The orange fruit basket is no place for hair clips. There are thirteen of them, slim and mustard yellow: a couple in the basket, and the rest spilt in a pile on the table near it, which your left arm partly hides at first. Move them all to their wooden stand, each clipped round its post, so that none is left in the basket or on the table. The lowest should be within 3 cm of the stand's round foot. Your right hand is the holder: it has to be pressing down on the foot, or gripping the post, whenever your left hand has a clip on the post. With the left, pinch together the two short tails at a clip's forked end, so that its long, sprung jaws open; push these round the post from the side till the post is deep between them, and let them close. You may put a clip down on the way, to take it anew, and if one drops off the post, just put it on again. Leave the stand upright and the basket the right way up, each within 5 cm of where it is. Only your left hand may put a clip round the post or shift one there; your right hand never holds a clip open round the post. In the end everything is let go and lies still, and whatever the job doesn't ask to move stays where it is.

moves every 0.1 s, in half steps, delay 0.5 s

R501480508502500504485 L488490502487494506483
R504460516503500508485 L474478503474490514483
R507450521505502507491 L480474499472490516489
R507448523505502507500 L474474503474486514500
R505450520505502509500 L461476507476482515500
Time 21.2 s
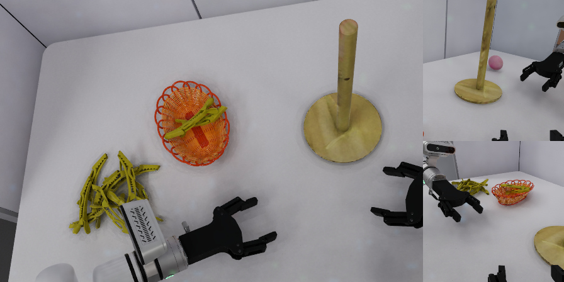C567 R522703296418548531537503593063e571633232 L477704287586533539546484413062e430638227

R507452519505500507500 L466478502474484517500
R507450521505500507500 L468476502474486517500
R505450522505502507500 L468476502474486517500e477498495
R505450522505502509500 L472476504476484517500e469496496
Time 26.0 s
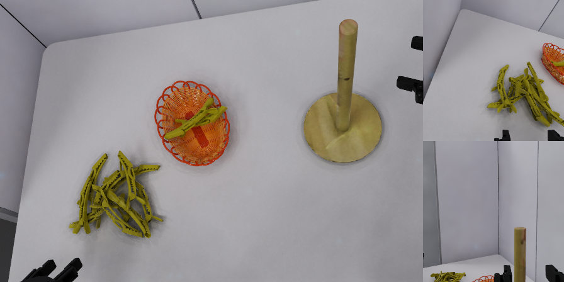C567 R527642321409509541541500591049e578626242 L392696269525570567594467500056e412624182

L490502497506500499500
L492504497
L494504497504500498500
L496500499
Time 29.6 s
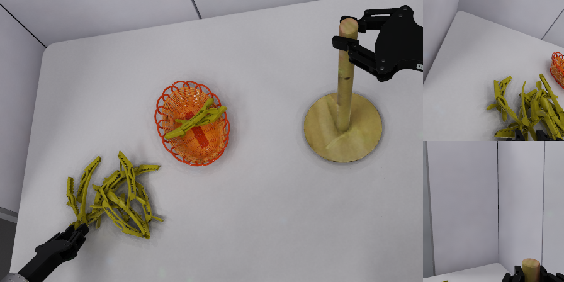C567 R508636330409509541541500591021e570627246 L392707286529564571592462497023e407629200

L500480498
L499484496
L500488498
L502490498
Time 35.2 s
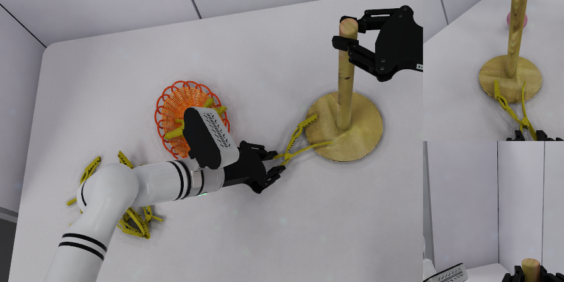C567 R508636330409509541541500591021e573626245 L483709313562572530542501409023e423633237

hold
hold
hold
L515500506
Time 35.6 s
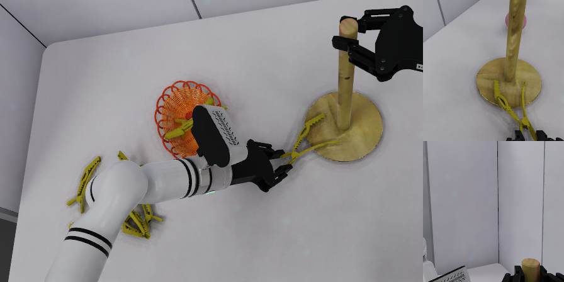C567 R508636330409509541541500591021e573626245 L485710313562572530542501409023e422632239

L528500511
L538498513
L538500513
L543500519
L547500520
L543496519e518486530
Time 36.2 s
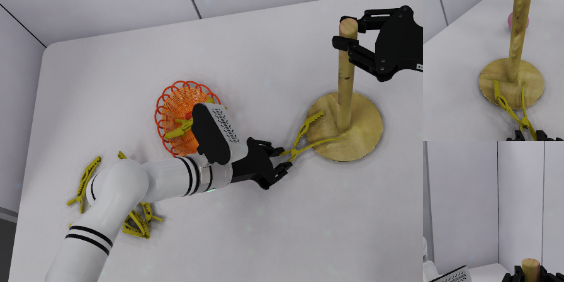C567 R508636330409509541541500591021e573626245 L486710314562572531543501410023e422632240

L532498514e511486525
L518498514
L514498512
L511498505502502500514
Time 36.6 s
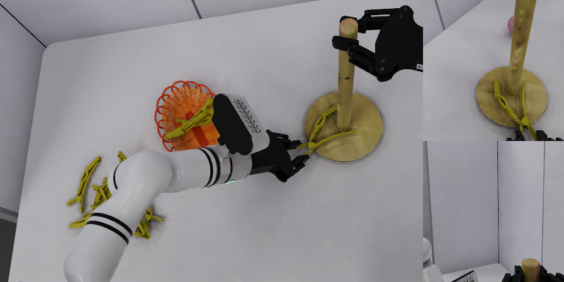C567 R508636330409509541541500591021e573626245 L494710318562572530543501410023e428631245

L506498501502500500514
L502500500500500500511
hold
hold
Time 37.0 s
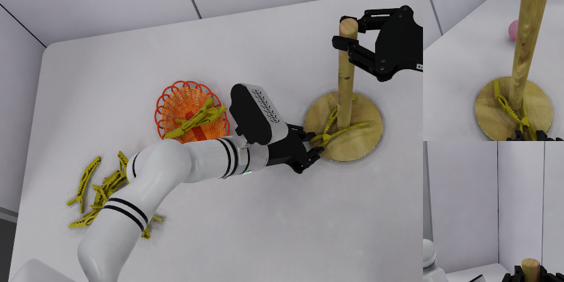C567 R508636330409509541541500591021e573626245 L500710320562572530543501410023e431629249

hold
hold
L489494495500500500509
L478486489500500500509
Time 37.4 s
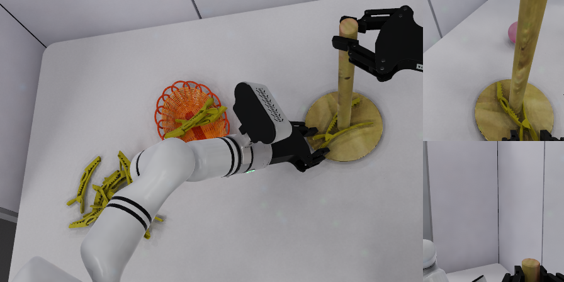C567 R508636330409509541541500591021e573626245 L501710321562572531542502409035e432629249

L459478483500500502506
L449472478e436496476
L462486489e456494488
L480498501
hold
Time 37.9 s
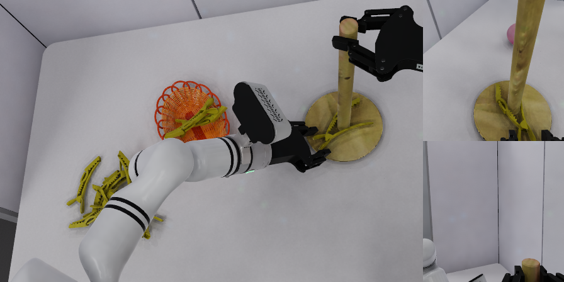C567 R508636330409509541541500591021e573626245 L501708320563572530542502409041e430629249

hold
hold
L473492497503506506512
L445488493504512514512
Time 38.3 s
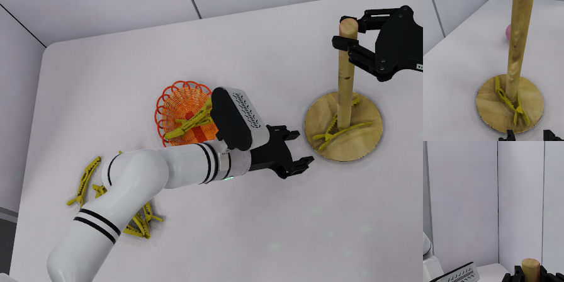C567 R508636330409509541541500591021e573626245 L494705317562572530542502409045e421629245

L426488491504516518508
L424488490505516520500
L426488491502516518500
L426488491502516518500
L428486491504516516500
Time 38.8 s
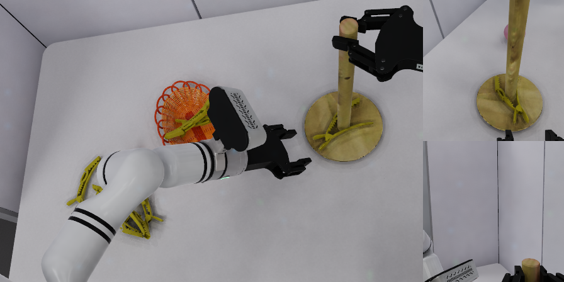C567 R508636330409509541541500591021e573626245 L491703317561573529539504408052e419628245

L428484491504518516500
L426488489500516516500
L429484493502516516500
L431484493502518516500
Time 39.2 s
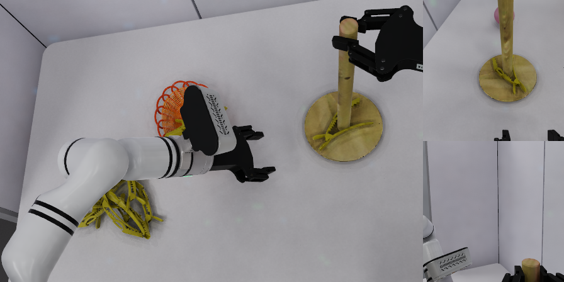C567 R508636330409509541541500591021e573626245 L476701314555580524526511404057e411623246

L430484491502518516500e482480502
L431484493502518514500e484482502
L428488489500518514500
L428486489498516514500
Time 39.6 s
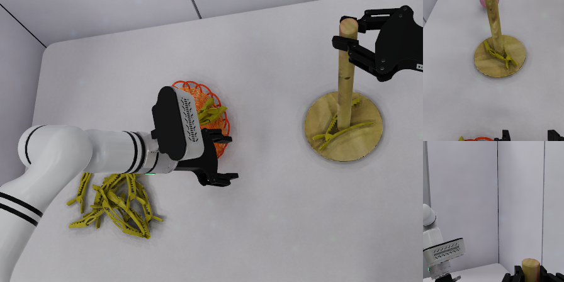C567 R508636330409509541541500591021e573626245 L462698312548586519512515402057e404618247

L431482493500518514500
L431484493500518514500
L428484491500518514500
L430484491500518514500
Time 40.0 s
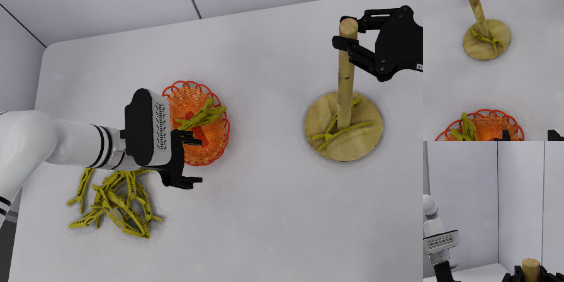C567 R508636330409509541541500591021e573626245 L448695310541590514496517402057e400613248

L430484491498518512500
L430484491498518512500
L430482491498518512500
L430484491496520513500
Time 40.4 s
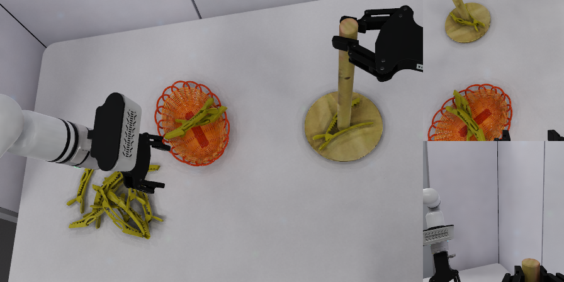C567 R508636330409509541541500591021e573626245 L434692308534594508480516403057e397607249

L430484491496518513500
L461488497499510506500
L465490496499508506500
L459490493497512506500
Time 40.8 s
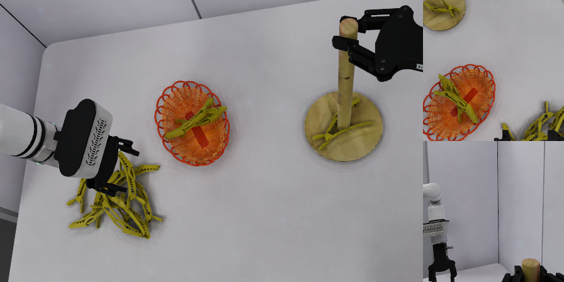C567 R508636330409509541541500591021e573626245 L420689306526597503465512407057e395602251

L455490494497512506500
L475494497499506504500
L482494498499504504500
L477494497499506504500
